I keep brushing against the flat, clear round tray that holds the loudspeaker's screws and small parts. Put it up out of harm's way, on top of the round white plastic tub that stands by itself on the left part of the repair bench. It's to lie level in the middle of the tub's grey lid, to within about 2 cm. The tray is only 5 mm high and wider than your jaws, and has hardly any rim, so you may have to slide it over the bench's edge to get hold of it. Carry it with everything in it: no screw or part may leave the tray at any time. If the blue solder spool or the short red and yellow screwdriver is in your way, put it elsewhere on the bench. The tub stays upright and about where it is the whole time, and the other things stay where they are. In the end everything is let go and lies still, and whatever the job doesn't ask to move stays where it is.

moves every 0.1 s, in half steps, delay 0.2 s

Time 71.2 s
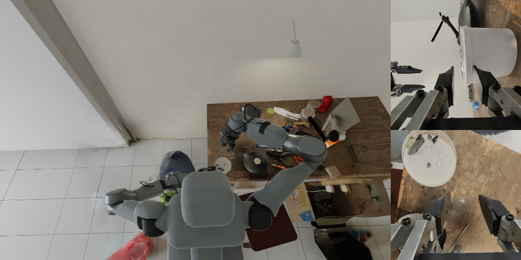C561 R546794370496600497462501593043e619691323 L530816346594502534497600500024e388771284

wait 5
L487500494
L475500491
L449492479500500500506
L433480473500500500506
L427470469500500500516
L432460469500500500513
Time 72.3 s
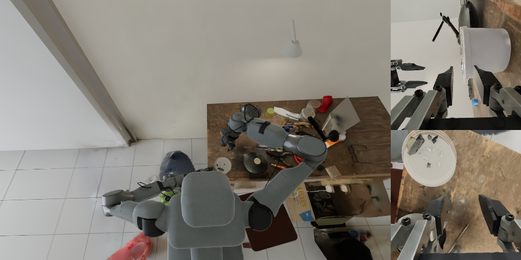C561 R546794370496600497462501593043e619691323 L519814343594503535497600500031e383765280

L453466478500500500513
L471474486499500498506
L489484494
L495492498
L498494501
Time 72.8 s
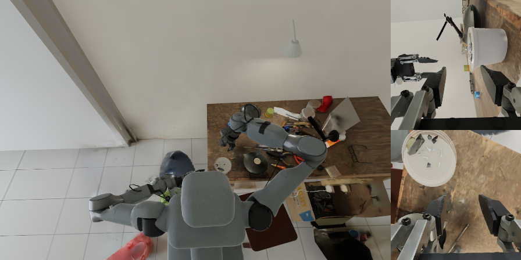C561 R546794370496600497462501593043e619691323 L511809338594503535497600500044e377757275

L498494501
L498494501
L498494501
L498494501
L499496503
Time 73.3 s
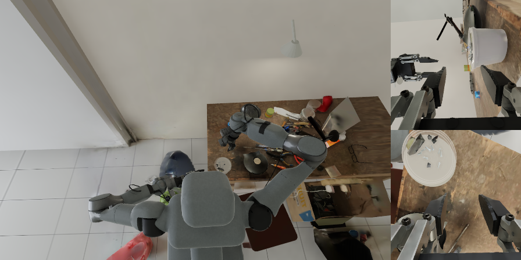C561 R546794370496600497462501593043e619691323 L511809338594503535497600500044e377756275

L499496503
hold
L500496500
L500496500
hold
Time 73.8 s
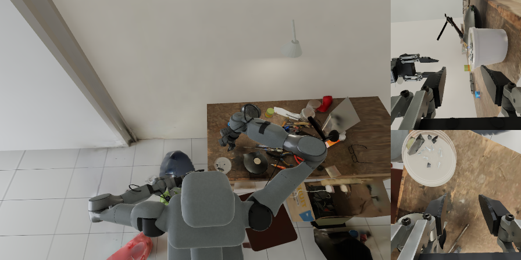C561 R546794370496600497462501593043e619691323 L511809338594502535497600500044e377756275

hold
hold
hold
hold
hold
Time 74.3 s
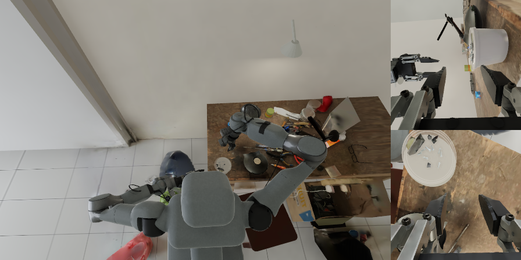C561 R546794370496600497462501593043e619691323 L511809338594502535498600500044e377756275

done
